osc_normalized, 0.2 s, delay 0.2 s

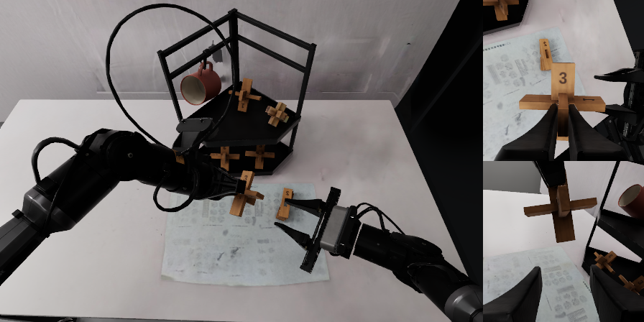R 230 -79 212, 47 86 -21, 87 -42 25, 44. L 255 31 276, 24 -60 -77, -40 -78 48, 8. Camera 10 2 715, 57 2 -82, 2 -100 -1

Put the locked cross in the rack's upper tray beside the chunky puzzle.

[0.061, -0.074, -0.055, -0.003, 0.226, -0.310, 0.19, 0.237, 0.013, 0.127, 0.094, -0.343, 0.070, 1.00]
